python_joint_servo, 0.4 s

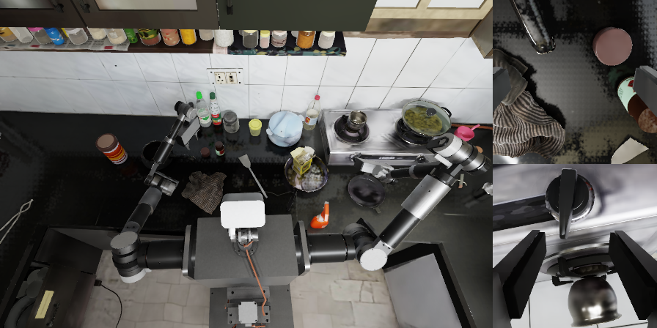R joints 47 57 -93 -116 -3 26 -17, 487 -616 189, 72 -3 -69, 18 97 15, 34. L joints -145 -90 123 -71 -30 118 -96, 640 280 184, 0 0 -100, 86 -51 0, 67. Camera -177 -12 1358, 50 0 -87, -3 -100 -2
right.servo_j([0.824, 0.987, -1.628, -2.031, -0.056, 0.461, -0.300])
right.gripper.move(0.034)
left.servo_j([-2.526, -1.574, 2.151, -1.247, -0.521, 2.054, -1.668])
left.gripper.move(0.067)

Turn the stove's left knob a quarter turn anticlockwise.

finish()
